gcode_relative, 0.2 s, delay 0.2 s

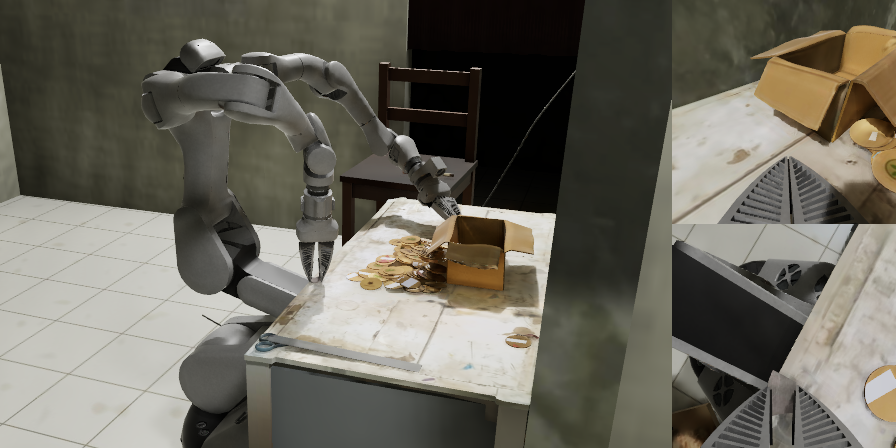R 310 -36 16, -8 12 -99, 87 49 -2, 21. L 592 405 39, 69 -55 -47, -63 -78 0, 0. Camera 959 -1667 796, -32 88 -34, 94 34 0

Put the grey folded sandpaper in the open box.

T1 G91 G1 X8.6 Y4.0 Z23.2 A0.9 B-0.3 C-4.1 S16.2
